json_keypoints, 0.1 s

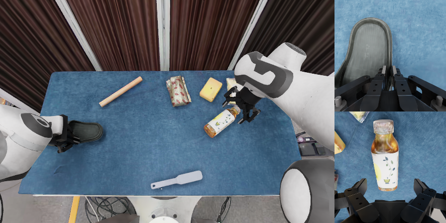R 530 -251 119, -26 31 -92, -77 -63 1, 82. L 393 399 63, 6 -28 -96, -98 -21 0, 9. Camera 199 -8 883, 39 3 -92, 6 -100 -1
{"right": {"points": [560.8, -287.4, 229.3, 569.6, -218.3, 119.0, 490.5, -282.9, 119.6]}, "left": {"points": [385.8, 432.9, 178.4, 378.6, 395.9, 63.5, 406.7, 401.9, 63.4]}}

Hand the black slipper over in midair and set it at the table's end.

{"right": {"points": [570.3, -286.9, 212.7, 579.7, -219.7, 101.4, 502.0, -285.5, 101.7]}, "left": {"points": [389.1, 441.5, 161.0, 385.2, 406.9, 45.8, 404.9, 410.8, 45.7]}}
